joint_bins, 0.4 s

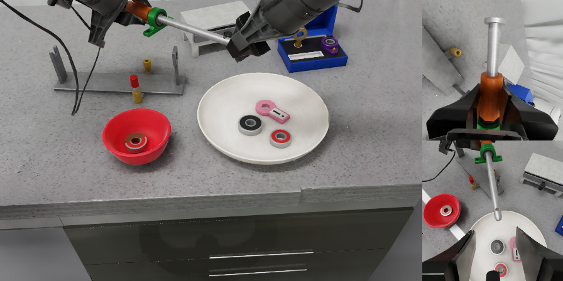R joints 18 84 -79 24 53 -35, 353 -100 179, 46 48 -75, 71 -70 -1, 53. L joints -18 111 -106 -21 47 -62, 500 69 149, 56 -43 -70, 56 -42 71, 24. Camera -133 -34 480, 69 -1 -72, -4 -100 -2

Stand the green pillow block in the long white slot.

141 174 56 120 151 142 138 128 128 128 128 128 128 0
